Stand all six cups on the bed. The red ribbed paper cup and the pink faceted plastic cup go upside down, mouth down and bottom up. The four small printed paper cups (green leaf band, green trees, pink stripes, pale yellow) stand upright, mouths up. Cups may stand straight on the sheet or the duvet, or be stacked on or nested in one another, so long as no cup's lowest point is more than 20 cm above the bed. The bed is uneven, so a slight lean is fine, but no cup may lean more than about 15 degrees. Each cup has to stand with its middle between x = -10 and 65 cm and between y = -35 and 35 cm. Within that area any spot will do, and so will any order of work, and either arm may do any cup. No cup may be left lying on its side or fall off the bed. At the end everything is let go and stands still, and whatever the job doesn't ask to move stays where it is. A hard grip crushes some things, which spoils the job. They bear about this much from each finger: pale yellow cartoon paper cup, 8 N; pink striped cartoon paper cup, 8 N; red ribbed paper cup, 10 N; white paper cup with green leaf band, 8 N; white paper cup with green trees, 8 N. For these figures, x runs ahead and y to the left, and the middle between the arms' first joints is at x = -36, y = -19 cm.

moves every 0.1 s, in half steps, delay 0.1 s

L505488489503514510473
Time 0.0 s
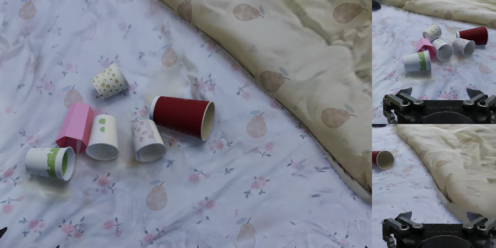C563 R592700298479556580596496527104e581665151 L433702299527558577595498468104e437666154

L509478479506526517473
L511486464507530523479e455428466
L516498457507530523494e467422462
L517510479507530523500
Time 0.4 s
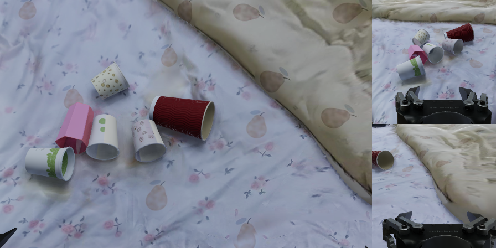C563 R592700298479556580596496527104e581665151 L435699295533557575587512453077e431659152

L511514509508528525500
L504514532508526525500
L498508545508526525500
L495504551508526529500
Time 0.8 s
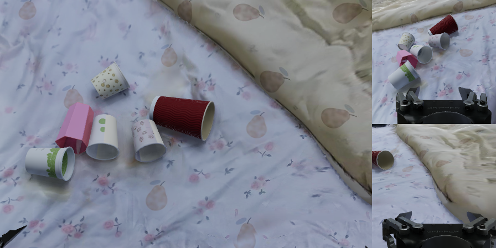C563 R592700298479556580596496527104e581665151 L437701297537560571572530438077e420655154

L493502551506524531500
L493502553504522532500
L491502554504520532500
L491502554503518534500
